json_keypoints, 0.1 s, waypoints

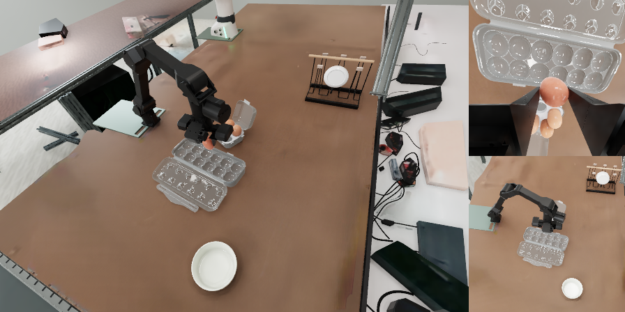R 376 -87 93, -4 1 -100, -100 -1 4, 41. Camera 752 -531 651, -35 56 -75, 90 42 -11
{"arm": {"points": [380.8, -88.3, 213.2, 406.7, -86.5, 92.1, 345.8, -87.4, 94.4]}}

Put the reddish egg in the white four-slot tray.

{"arm": {"points": [407.9, 3.0, 231.5, 429.4, 11.5, 110.5, 376.1, -5.1, 112.7]}}
